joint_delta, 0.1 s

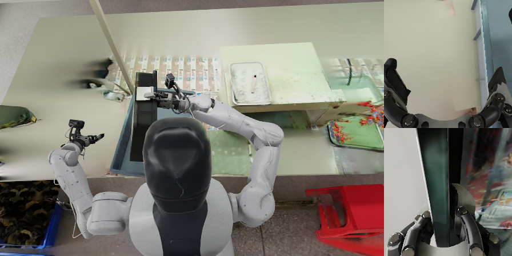R joints 2 -63 3 -88 92 -11 24, 459 145 539, 12 96 25, -1 25 -97, 11. L joints 84 -62 -125 -97 47 -36 -60, 457 502 232, 80 -15 -58, -18 -98 1, 121. Camera -87 -46 1289, 46 0 -89, -5 -100 -2

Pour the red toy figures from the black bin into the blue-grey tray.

R435564516463507413539489
